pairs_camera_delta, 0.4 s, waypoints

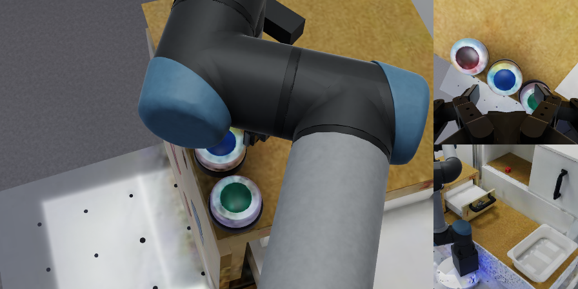R 10 -33 783, 0 46 89, 77 57 -30, 76. Camera 996, 0 -46 -89

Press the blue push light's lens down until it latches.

position x=-5 y=+9 z=+16 grip=-70
